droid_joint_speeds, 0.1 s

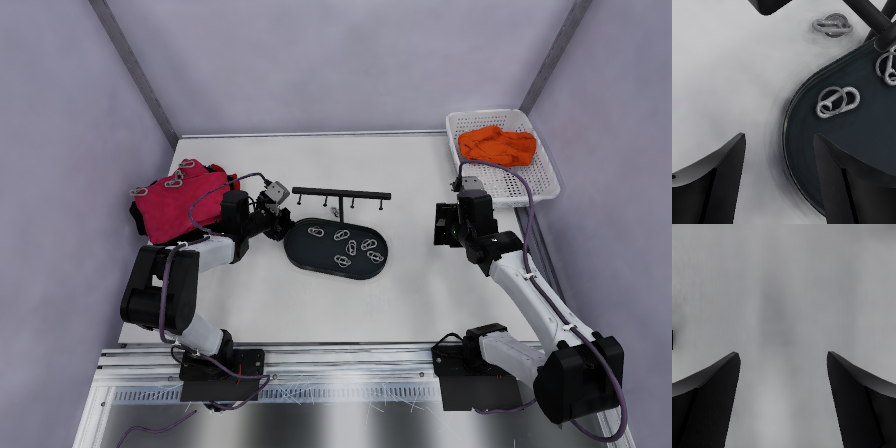R joints 12 59 43 -29 9 8, 286 -264 144, 73 -1 -69, 0 -100 1, 59. L joints -10 90 37 22 30 18, 372 162 86, 65 -62 -43, -70 -72 -2, 48. Camera -177 13 955, 52 1 -86, -1 -100 -2

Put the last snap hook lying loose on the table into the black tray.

[0.00, 0.00, 0.00, 0.00, 0.00, 0.00, 0.28, 0.29, 0.72, 1.14, -1.07, 0.66, 0.68, 0.48]
